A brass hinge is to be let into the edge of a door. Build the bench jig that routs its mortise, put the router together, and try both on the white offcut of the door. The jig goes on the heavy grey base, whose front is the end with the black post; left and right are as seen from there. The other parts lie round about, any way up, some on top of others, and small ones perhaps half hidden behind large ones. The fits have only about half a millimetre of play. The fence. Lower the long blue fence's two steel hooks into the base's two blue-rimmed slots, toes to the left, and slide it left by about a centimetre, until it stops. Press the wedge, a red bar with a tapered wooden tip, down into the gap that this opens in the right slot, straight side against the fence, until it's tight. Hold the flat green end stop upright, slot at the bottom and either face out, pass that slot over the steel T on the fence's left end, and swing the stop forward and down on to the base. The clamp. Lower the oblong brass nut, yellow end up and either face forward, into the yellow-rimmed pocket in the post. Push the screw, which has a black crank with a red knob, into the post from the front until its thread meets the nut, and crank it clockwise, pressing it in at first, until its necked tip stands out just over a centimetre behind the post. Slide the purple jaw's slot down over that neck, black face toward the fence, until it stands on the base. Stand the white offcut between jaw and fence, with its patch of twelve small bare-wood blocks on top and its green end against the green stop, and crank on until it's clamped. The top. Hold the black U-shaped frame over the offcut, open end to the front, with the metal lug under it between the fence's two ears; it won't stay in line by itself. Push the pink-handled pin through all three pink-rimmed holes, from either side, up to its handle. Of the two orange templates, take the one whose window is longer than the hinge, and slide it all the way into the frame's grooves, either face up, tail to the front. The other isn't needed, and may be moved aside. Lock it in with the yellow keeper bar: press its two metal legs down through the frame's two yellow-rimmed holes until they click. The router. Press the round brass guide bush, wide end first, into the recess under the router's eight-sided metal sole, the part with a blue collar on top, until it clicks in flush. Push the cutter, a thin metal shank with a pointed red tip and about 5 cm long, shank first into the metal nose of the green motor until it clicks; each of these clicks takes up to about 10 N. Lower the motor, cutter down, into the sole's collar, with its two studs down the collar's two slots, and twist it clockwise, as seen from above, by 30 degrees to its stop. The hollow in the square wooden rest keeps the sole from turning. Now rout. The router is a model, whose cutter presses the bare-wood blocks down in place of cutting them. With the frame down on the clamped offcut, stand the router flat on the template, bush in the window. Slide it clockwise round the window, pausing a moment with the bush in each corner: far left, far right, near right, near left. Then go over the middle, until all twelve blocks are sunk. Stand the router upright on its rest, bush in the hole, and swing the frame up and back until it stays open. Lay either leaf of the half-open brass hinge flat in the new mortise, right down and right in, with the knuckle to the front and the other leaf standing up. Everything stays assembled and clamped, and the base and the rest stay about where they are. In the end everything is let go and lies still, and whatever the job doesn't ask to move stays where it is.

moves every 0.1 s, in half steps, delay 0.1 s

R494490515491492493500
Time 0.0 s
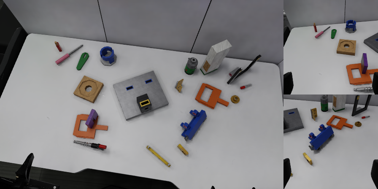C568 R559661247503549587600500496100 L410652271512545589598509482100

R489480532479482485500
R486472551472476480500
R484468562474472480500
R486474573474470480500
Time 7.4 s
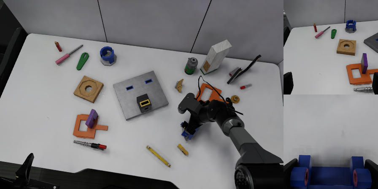C568 R545710311479596518562499578080 L410652271512545589598509482100

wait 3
R499478504
R497456509502502500490
R487444533508508501490
R480434560516516499490
R474434573520518499490
R467436579522520500490
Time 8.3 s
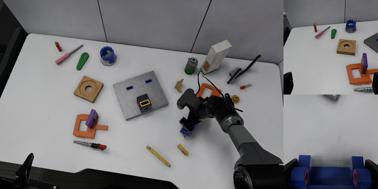C568 R542706315480596520565498576080 L410652271512545589598509482100

R462440577522520500490
R460446578523522502490
R472458560518516501490
R468452560521516503490
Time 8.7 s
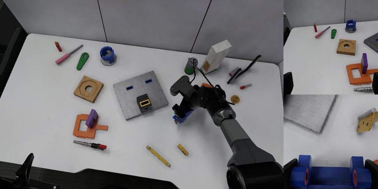C568 R536699325482594530573492568080 L410652271512545589598509482100

R462446565523518506490
R452436575526520508490
R464444561523516506490
R450432567526518512490
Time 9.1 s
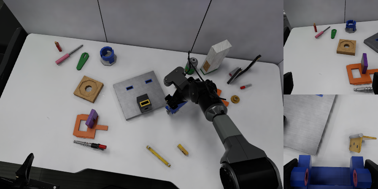C568 R530695333483591538578489561080 L410652271512545589598509482100

R434420578531522515490
R413402588536526522490
R401392588539526526490
R405420575535522525490
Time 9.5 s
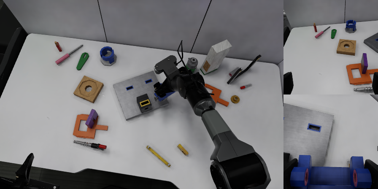C568 R520687343482585549586489551080 L410652271512545589598509482100

R411452564528518524490
R422476554524516520490
R428496545519512517490
R429504538517508517490
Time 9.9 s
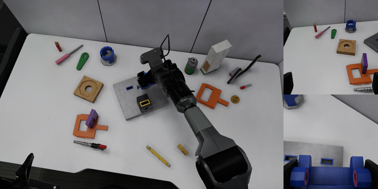C568 R506685351480578559591493541080 L410652271512545589598509482100

R431506536517506515490
R448492531516504513490
R458488527516504511490
R464484524516502511490
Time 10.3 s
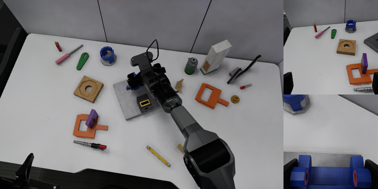C568 R497694354478577561593497537080 L410652271512545589598509482100

R466482524516502511490
R467482522516500511490
R473470521516500510490
R479468520515500508490
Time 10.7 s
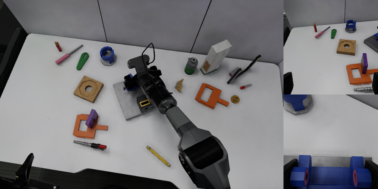C568 R494699355477575562593499536080 L410652271512545589598509482100

R485468519515500508490
R487470518515500508490
R487474516513498506490
R488478512511498506490
